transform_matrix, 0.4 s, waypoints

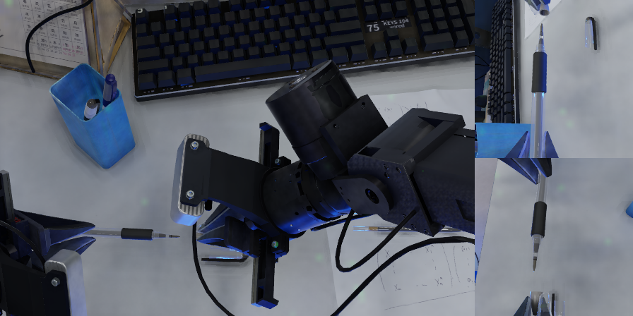R 286 63 99, 4 73 -68, 100 -5 0, 7. L 286 188 99, 57 -68 -47, -62 3 -79, 10. Camera -5 0 715, 52 5 -85, 1 -100 -6
right matrix: 0.031 0.999 0.035 0.286 0.679 -0.047 0.733 0.063 0.734 0.001 -0.679 0.099; gripper: 0.007
left matrix: -0.548 -0.616 0.565 0.286 -0.733 0.030 -0.679 0.188 0.402 -0.787 -0.468 0.099; gripper: 0.010

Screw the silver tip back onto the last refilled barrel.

right matrix: 0.031 0.999 0.037 0.286 0.675 -0.048 0.736 0.069 0.737 0.002 -0.676 0.102; gripper: 0.000
left matrix: -0.547 -0.617 0.567 0.286 -0.735 0.030 -0.677 0.188 0.400 -0.787 -0.470 0.099; gripper: 0.000
